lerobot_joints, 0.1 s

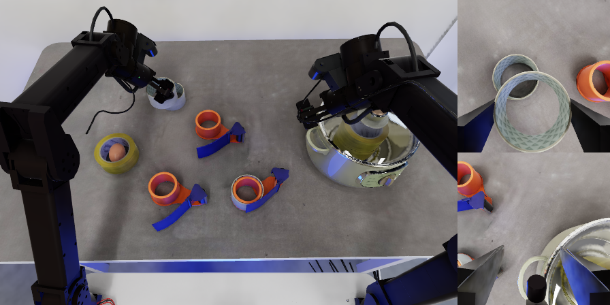R joints 12 96 85 -50 -10 -12, 401 -193 179, 42 27 -87, 46 -89 -6, 69. L joints -5 129 117 -51 17 29, 534 195 110, 37 -34 -86, -64 -77 3, 79. Camera -8 -4 687, 51 1 -86, 2 -100 0
{"right_j1.pos": 12.4, "right_j2.pos": 95.7, "right_j3.pos": 85.2, "right_j4.pos": -50.1, "right_j5.pos": -9.6, "right_j6.pos": -12.2, "right_grip.pos": 77, "left_j1.pos": -5.4, "left_j2.pos": 128.8, "left_j3.pos": 116.8, "left_j4.pos": -51.1, "left_j5.pos": 17.4, "left_j6.pos": 28.8, "left_grip.pos": 87}

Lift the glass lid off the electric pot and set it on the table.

{"right_j1.pos": 9.5, "right_j2.pos": 94.3, "right_j3.pos": 90.1, "right_j4.pos": -56.8, "right_j5.pos": -7.6, "right_j6.pos": -8.2, "right_grip.pos": 78, "left_j1.pos": -2.9, "left_j2.pos": 128.5, "left_j3.pos": 114.3, "left_j4.pos": -45.8, "left_j5.pos": 12.6, "left_j6.pos": 20.3, "left_grip.pos": 43}
